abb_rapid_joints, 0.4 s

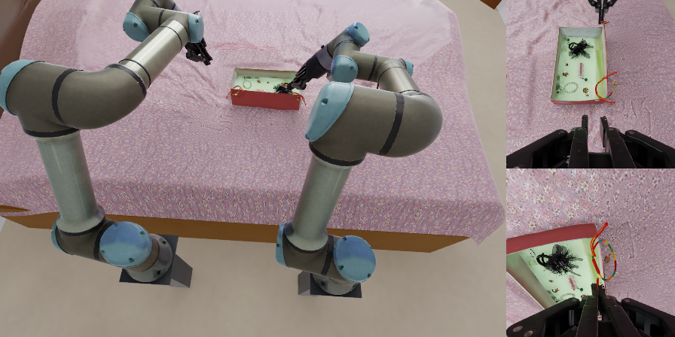R joints 79 -67 94 -113 -56 -89, 641 -144 151, 4 57 -82, -98 20 8, 3. L joints 79 -61 75 -109 -120 -97, 690 176 215, -3 -50 -87, -100 7 0, 18. Camera -159 -45 1004, 46 2 -89, 6 -100 0
T_ROB_R: MoveAbsJ [78.6,-66.9,94.3,-113.3,-55.7,-89.1], vmax, fine, tool0;
T_ROB_R: g_MoveTo 3.1;
T_ROB_L: MoveAbsJ [79.3,-60.9,75.3,-109.1,-119.9,-97.5], vmax, fine, tool0;
T_ROB_L: g_MoveTo 18.5;

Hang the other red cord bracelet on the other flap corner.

T_ROB_R: g_MoveTo 17.5;
T_ROB_L: g_MoveTo 17.6;
